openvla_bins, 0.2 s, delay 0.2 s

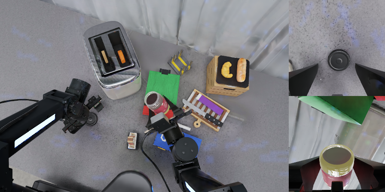R 47 22 647, -38 -85 35, -83 49 27, 57. L -216 86 752, 3 28 96, -73 67 -17, 74. Camera 797, 0 -26 -97

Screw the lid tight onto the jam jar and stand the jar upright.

128 128 128 128 128 128 156 128 129 133 129 128 128 224
